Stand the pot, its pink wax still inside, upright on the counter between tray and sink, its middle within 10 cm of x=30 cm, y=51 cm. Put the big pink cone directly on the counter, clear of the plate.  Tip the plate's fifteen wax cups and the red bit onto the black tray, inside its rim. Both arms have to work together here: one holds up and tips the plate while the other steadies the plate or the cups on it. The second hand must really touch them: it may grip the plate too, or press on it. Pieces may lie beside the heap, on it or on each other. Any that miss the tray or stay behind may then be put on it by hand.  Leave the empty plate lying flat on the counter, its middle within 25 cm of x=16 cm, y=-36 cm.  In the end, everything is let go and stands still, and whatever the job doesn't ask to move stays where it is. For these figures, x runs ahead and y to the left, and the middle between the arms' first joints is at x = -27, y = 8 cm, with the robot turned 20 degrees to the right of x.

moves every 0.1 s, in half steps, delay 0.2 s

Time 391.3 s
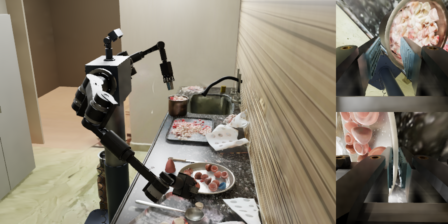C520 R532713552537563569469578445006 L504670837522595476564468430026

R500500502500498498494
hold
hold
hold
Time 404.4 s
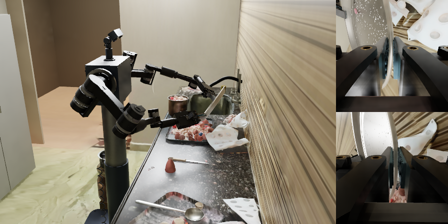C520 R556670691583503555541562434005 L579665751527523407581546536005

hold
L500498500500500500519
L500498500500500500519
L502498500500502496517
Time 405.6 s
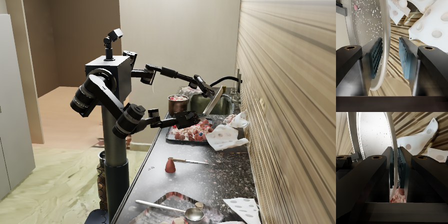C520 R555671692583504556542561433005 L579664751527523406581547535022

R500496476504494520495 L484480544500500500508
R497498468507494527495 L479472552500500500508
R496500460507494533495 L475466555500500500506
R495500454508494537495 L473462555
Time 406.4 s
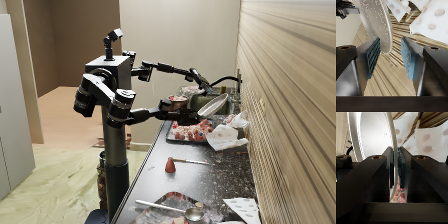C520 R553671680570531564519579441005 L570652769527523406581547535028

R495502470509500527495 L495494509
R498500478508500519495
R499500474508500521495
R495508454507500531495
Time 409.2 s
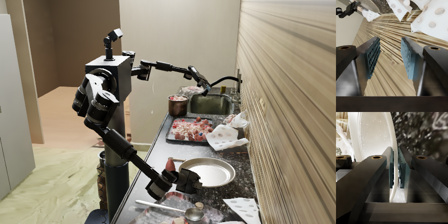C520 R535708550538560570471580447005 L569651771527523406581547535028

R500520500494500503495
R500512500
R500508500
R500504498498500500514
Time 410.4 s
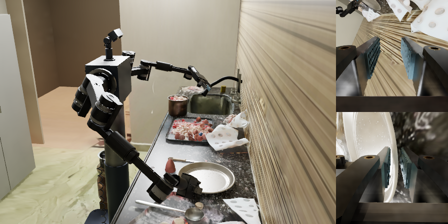C520 R535712550537563569470578445013 L569651771527523406581547535028

R485470471
R485452467
R484438463
R487436471
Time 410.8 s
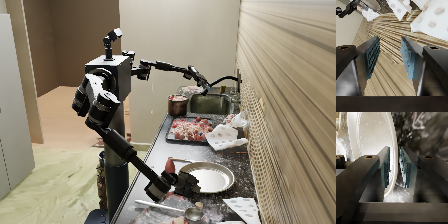C520 R532706545537563569470578445013 L569651771527523406581547535028

R490436477
R492452485
R495468490
R498484496
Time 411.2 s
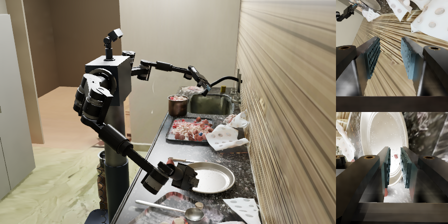C520 R530693540537563569470578445013 L569651771527523406581547535028

R500496498
hold
hold
hold
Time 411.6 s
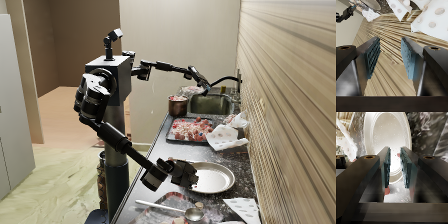C520 R530692540537563569471578445013 L569651771527523406581547535028

hold
hold
hold
hold
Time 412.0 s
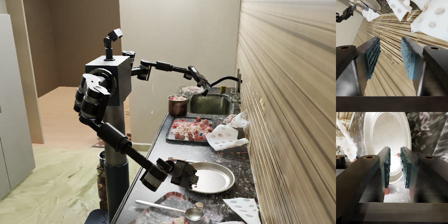C520 R530692540537563569470578445013 L569651771527523406581547535028

hold
hold
hold
hold
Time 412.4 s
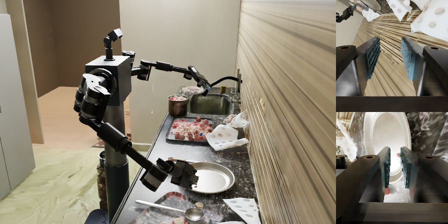C520 R530692540537563569470578445013 L569651771527523406581547535028

hold
hold
hold
hold
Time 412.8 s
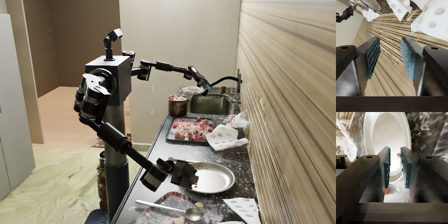C520 R530692540537563569470578445013 L569651771527523406581547535028

done
